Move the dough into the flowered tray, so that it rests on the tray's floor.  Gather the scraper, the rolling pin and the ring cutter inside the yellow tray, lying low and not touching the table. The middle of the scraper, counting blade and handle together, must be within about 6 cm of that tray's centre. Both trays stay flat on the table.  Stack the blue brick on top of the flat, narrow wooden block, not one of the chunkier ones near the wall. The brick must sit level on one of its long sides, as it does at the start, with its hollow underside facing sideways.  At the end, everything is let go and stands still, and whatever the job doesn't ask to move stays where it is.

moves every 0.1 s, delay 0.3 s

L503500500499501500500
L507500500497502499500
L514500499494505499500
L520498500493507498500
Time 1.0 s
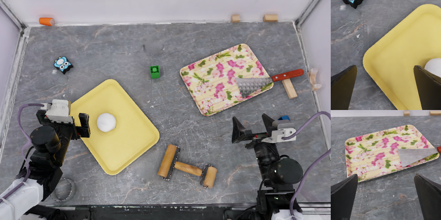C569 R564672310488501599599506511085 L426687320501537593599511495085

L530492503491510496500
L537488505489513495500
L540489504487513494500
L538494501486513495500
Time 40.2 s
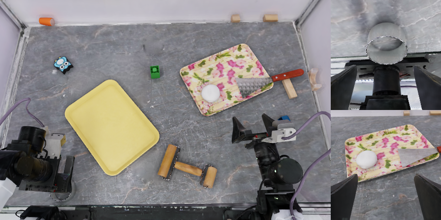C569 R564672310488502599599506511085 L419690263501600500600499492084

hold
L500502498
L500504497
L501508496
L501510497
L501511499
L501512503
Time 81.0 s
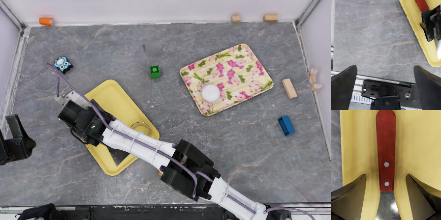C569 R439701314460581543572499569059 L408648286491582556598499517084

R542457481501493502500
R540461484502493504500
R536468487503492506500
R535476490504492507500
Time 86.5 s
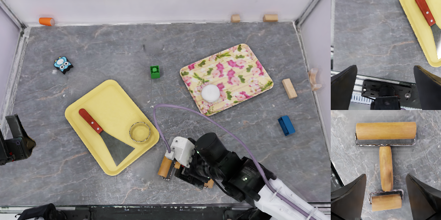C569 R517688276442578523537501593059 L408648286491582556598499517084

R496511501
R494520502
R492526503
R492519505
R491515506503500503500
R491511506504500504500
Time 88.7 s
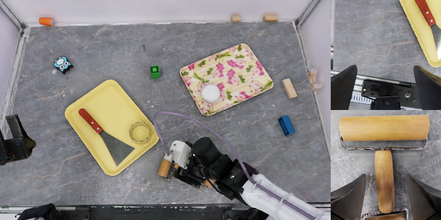C569 R516702277442579522537501593059 L408648286491582556598499517084

R497502501
R497502500
R497501500
R498501500
R498501500
R498501500
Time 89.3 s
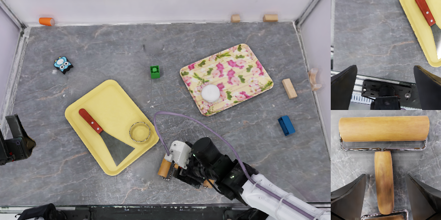C569 R516702277442578523537501593059 L408648286491582556598499517084

R498501499
hold
hold
hold
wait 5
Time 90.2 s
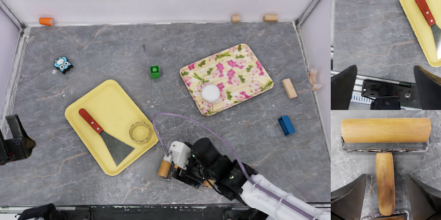C569 R516702277441578522536500593059 L408648286491582556598499517084

hold
R501501501500501500460
R501501501500501500460
R501501501500501500460
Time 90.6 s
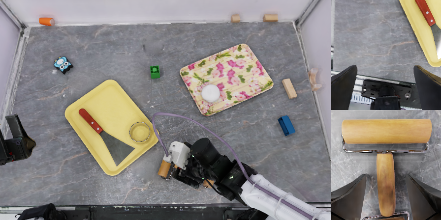C569 R515703277441578522536501593059 L408648286491582556598499517084

R501500501500500500476
R501500500500500500476
R501500500500500500476
hold
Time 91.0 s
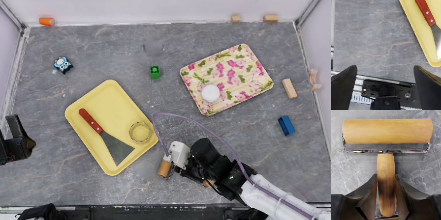C569 R515703277441578523537501593025 L408648286491582556598499517084

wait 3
R501494500
R501488500
R499474502
R497460504
R486451513501502501490
R477448520502504501490
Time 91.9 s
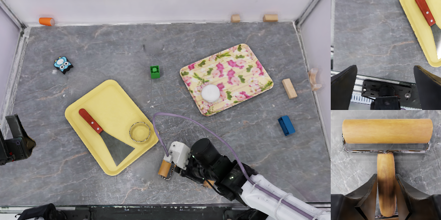C569 R516702276442578522537501593025 L408648286491582556598499517084

R471462524501506500490
R468476525499508499490
R469486526499509499490
R467488529499510499490
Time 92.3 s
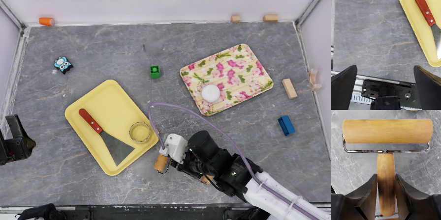C569 R512690280441577525538500592025 L408648286491582556598499517084

R463486533501510501490
R458485535502510502490
R469486526503508503490
R468486527504508503490
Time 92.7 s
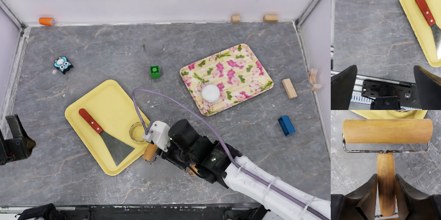C569 R503689287446580526545501589025 L408648286491582556598499517084

R465484530504508504490
R457483537504509504490
R465485530504507504490
R467486528504508504490
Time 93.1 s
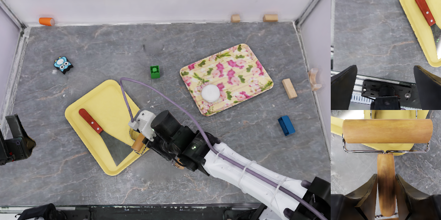C569 R495689294449581529551501586025 L408648286491582556598499517084

R467486528504508503490
R458484535504509503490
R467485527503507503490
R470487526502508502490
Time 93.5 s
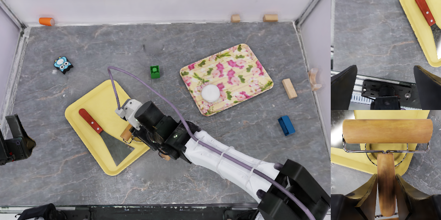C569 R485689302450580533556501583025 L408648286491582556598499517084

R472488525502508501490
R463487531502509501490
R471488524502507501490
R473489523502508501490
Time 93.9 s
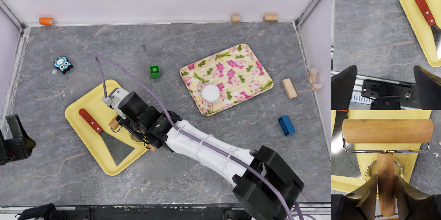C569 R475689310452579537562501579025 L408648286491582556598499517084

R474490523501509500490
R468488528502509500490
R474489522502507501490
R481492517502505500490
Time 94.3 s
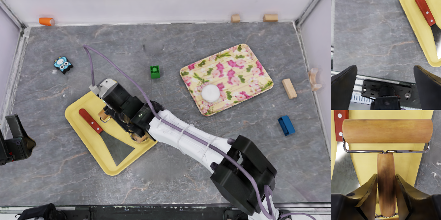C569 R467689316453579540566501575025 L408648286491582556598499517084

R486492513501504499490
R483490516502504500490
R483490515502503500490
R487491511
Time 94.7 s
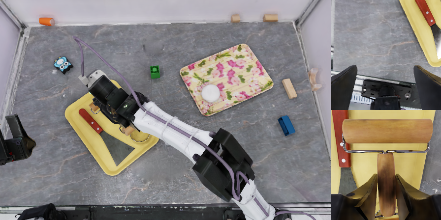C569 R458689324456579543570501571025 L408648286491582556598499517084

R492490507
R494491505
R494492504
R492492506503501501490
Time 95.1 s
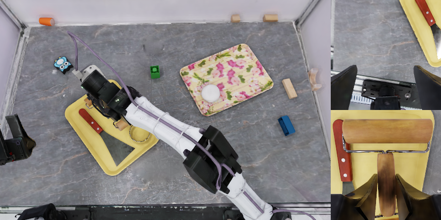C569 R453690328457579544572501570025 L408648286491582556598499517084

R490493507503501501490
R491493507503501501490
R492490507503501502490
R495488505503501502490
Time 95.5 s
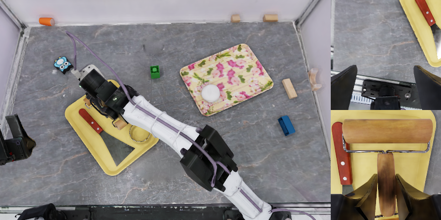C569 R453691329458580543572500570025 L408648286491582556598499517084

R496486504503501502490
R496485504503501502490
R496486504503501502490
R496486504503501502490
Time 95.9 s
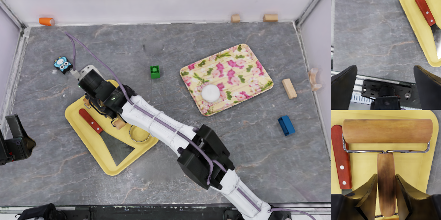C569 R451693330458580543572500570025 L408648286491582556598499517084

R496485504503501502490
R496485504503501502490
R496486504503501502490
R496486504503501502490
R496486504503501502490
R496486504503501502490
R496485504503501502490
R496486504503501502490
R497489503
R498493501
R499494501
R499494501
R499494501
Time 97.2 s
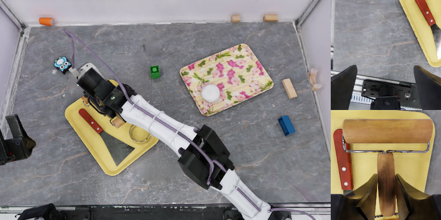C569 R451691331457579544572500569025 L408648286491582556598499517084

R499494500
R498494500
R498494501
R499494501
R499494501
R499494501
R499499501
R499504501501499500490
R499511500
R499517500501497500490
R499516500
R498515501501497501490
R495510503502498502490
R495511503502498502490
R497512502502498502490
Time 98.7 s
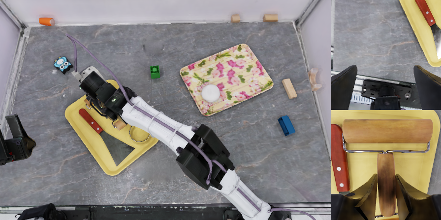C569 R452695330459580544572500569025 L408648286491582556598499517084

R497513501501498501490
R498514501
R497509502502498501490
R496509502502497501490
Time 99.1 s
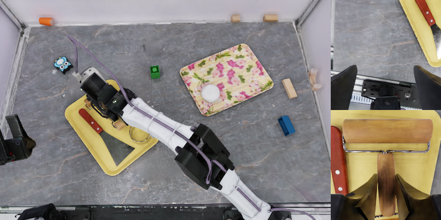C569 R451698330458579544572500569025 L408648286491582556598499517084

R497511501
R498509501
R498508501
R499508500
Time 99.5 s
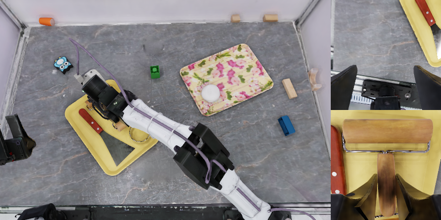C569 R451700330457579544572500569025 L408648286491582556598499517084

R499508500
R499508500
R499507500
R499507500
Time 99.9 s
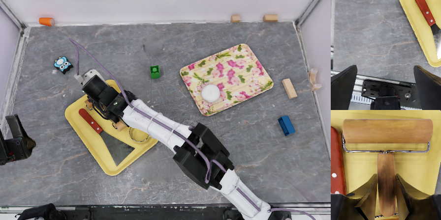C569 R451700331457578545572500569025 L408648286491582556598499517084

R499507500
R499507500
R499507500
R499507500
R499506500
R499505500
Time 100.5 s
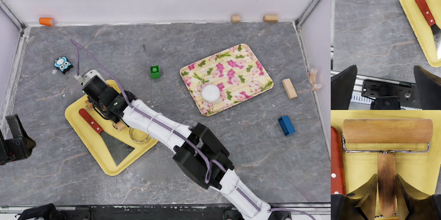C569 R451700331457578545572500570025 L408648286491582556598499517084

R499505500
R499505500
R499505500
R499505499
R499504500
R499504499
R499503499
R499503499
R500503499
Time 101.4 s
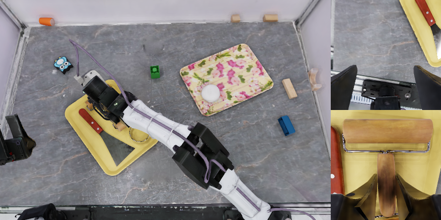C569 R451701331457578545571499570025 L408648286491582556598499517084

R499503499
R499504499
R499503499
R499503499
R499503499500499501536
R499503499500499501536
R500503499499499500533
R501502498
R501503498
R501503498
R501503498
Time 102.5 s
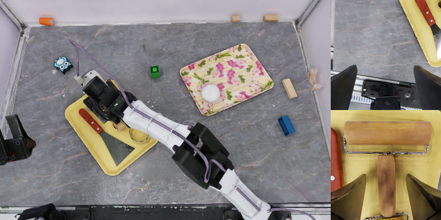C569 R450701331456577546571499570060 L408648286491582556598499517084

R501502498
R501503498
R502496498
R502491497
R505477497
R508466497
R521461495498500498500
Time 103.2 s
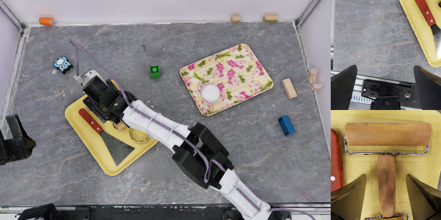C569 R450701331456577546571499570060 L408648286491582556598499517084

R533456493498502498500
R546460492497503498500
R553463493498504498500
R556471497498505499500
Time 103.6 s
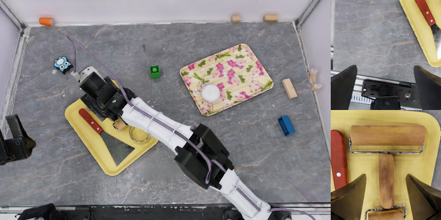C569 R451695331457578545571499570060 L408648286491582556598499517084

R556482497497506498500
R553489496498505498500
R551490496498505499500
R536488497500503501500
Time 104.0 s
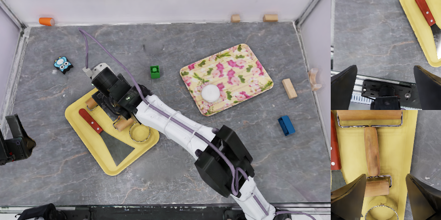C569 R464687328461580544574499567060 L408648286491582556598499517084

R535485499500503502500
R537485500501503502500
R546488496499504501500
R537489498500503501500
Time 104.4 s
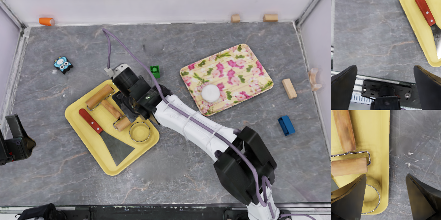C569 R478688326466584543577498564060 L408648286491582556598499517084

R537488499500503501500
R537489497500503501500
R547493494498503500500
R538492496499503500500
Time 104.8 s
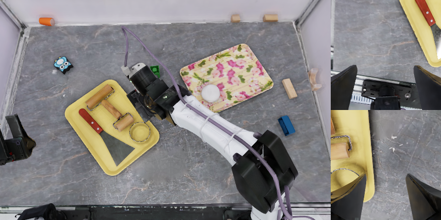C569 R490687326469584544580499560060 L408648286491582556598499517084

R538490497500503500500
R539493494499503500500
R547496490497503499500
R538495493498503500500
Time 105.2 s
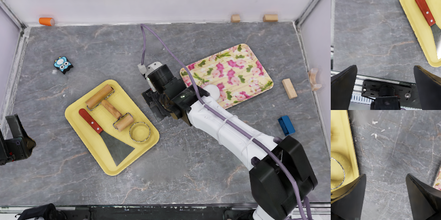C569 R501686325471585544583499556060 L408648286491582556598499517084

R540494494498503500500
R541497490497502499500
R548499486496502499500
R539498489497502499500
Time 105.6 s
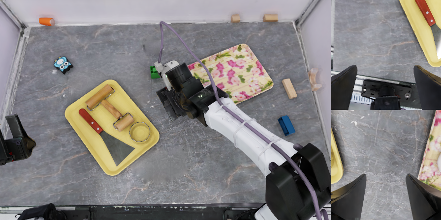C569 R512685325474585545585499552060 L408648286491582556598499517084

R540498488496502499500
R540499486495502498500
R547502483494502498500
R540502484494502498500
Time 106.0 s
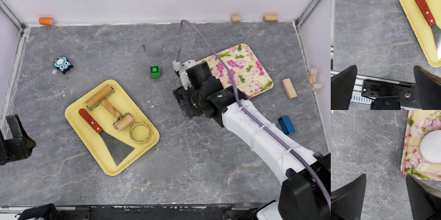C569 R524684324476586545588499548060 L408648286491582556598499517084

R540501483495502498500
R539501483495501499500
R546503481494502499500
R538502483494502499500
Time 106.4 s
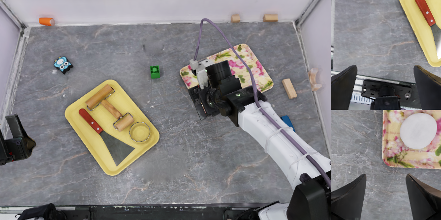C569 R536684323479587545590498544060 L408648286491582556598499517084

R537502483494501499500
R537503481493500499500
R544504479493501500500
R536503481494502500500
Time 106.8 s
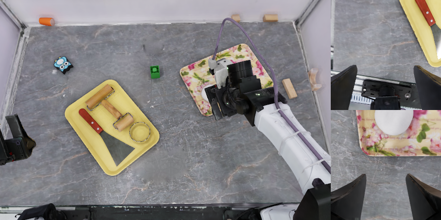C569 R548684322483588544592498540060 L408648286491582556598499517084

R534503480494501500500
R533502480494500500500
R541503479493501500500
R534503480493502501500
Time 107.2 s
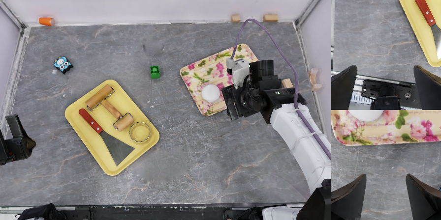C569 R560684321486589543593498536060 L408648286491582556598499517084

R532502480493501501500
R531502481494500501500
R539501482494501501500
R531500485495501501500
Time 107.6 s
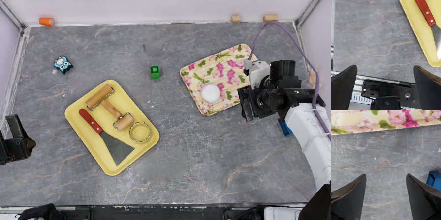C569 R572685319489591541595497532060 L408648286491582556598499517084

R530501486495500502500
R530502487494500502500
R536504487494501503500
R530503487494501503500
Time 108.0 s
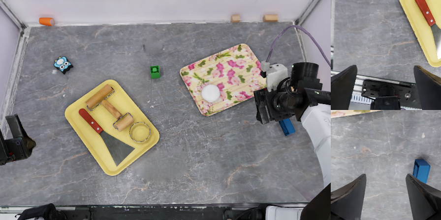C569 R583685316492592539596497528060 L408648286491582556598499517084

R523504488495500503500
R516504489495499503500
R516504489495499504500
R516504489495500504500
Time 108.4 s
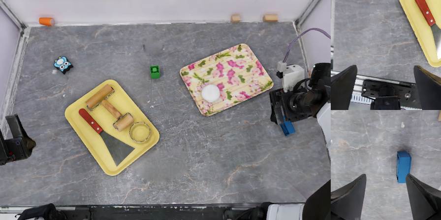C569 R595686315494593537597497525060 L408648286491582556598499517084

R513503489496500504500
R508503490496500504500
R505503491496500504500
R505503491496500504500
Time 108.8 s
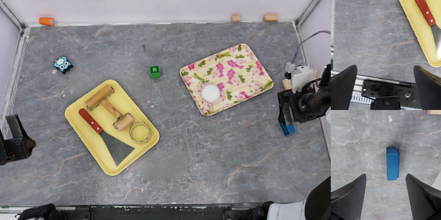C569 R601687314494593535597497524060 L408648286491582556598499517084

R504503491496500504500
R505503491497500504500
R503503491497500504500
R501502492497500504500
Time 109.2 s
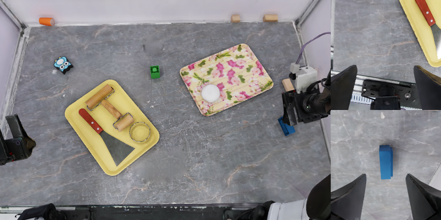C569 R604687314495594534597497524060 L408648286491582556598499517084

R498501493497500504500
R496500493498500504500
R496500493498500504500
R496501492497500504500
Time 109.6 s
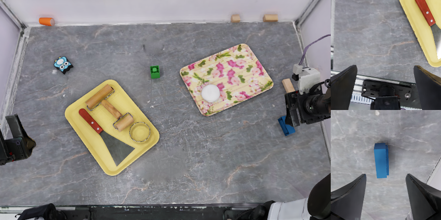C569 R606688313495594533597497523060 L408648286491582556598499517084

R496501492497500504500
R496501492497500504500
R496501492497500504500
R496501492497500504500
R496501493498500504500
R497500495499500503500
R498500497
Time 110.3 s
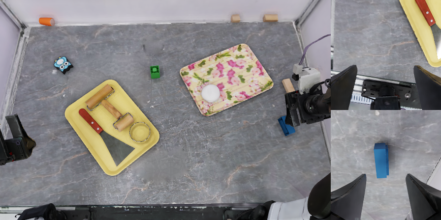C569 R606688313495594533597497523060 L408648286491582556598499517084

R498500499
hold
hold
R499505499
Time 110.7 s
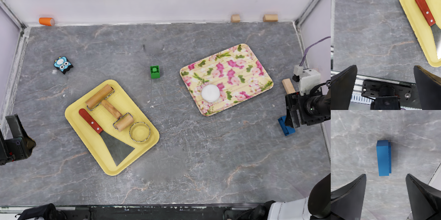C569 R606688312493595532597500523060 L408648286491582556598499517084

R499511499500499501500
R499518499
R499525499
R498522498
R499521500
R501518502
R501518502
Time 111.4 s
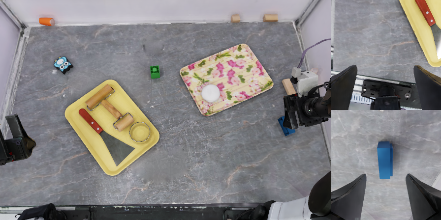C569 R605692311491595531597501523060 L408648286491582556598499517084

R500518501
R500516501
R500515501
R500512500
